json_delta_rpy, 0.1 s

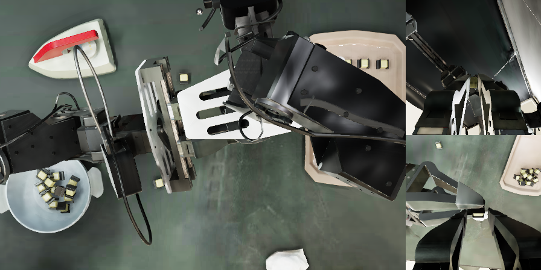R 206 -52 270, 0 0 -100, 21 -98 0, 29. L 209 -47 252, 3 -96 29, 87 17 47, 17. Camera 145 7 861, 7 0 -100, -1 -100 0

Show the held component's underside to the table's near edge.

{"right": {"grip": 0.00}, "left": {"grip": 0.02}}
